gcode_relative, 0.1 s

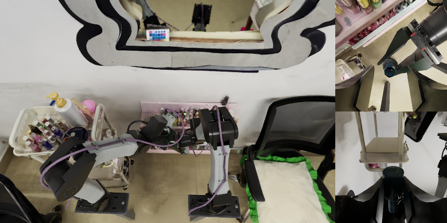R 279 -9 100, -6 93 -35, -100 -6 1, 27. L 278 -11 149, 57 -39 -72, -57 -82 -1, 54. Camera -97 -41 950, 55 1 -83, 3 -100 0

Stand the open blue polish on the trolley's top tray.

T1 G91 G1 X0.0 Y0.0 Z0.0 A0.0 B0.0 C0.0 S0.0
